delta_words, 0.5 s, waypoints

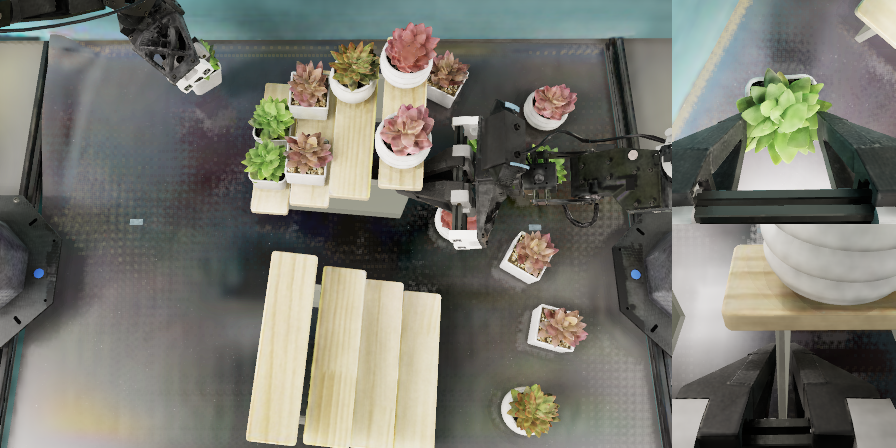R 101 686 262, -92 38 8, 8 -1 100, 7. L -177 712 454, 28 94 19, 57 0 -82, 43. Camera 811, 2 96 29, 100 -2 0

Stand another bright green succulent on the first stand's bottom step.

R close 7 L right 3 up 13 away 5 tipaway 1 tipright 1 close 43
